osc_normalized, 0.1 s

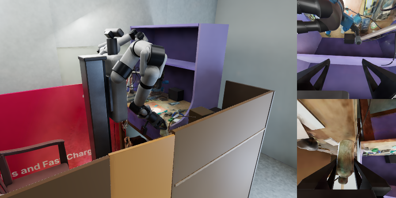R 142 -295 86, 70 -20 -69, 26 97 -1, 42. L 403 146 421, 55 -4 -83, 0 100 -5, 89. Camera -506 -1025 613, 56 76 -34, 81 -59 0

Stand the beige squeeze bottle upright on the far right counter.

[-0.001, -0.002, -0.002, 0.003, -0.002, -0.004, 0.29, 0.000, 0.000, 0.000, 0.000, 0.000, 0.000, -0.98]
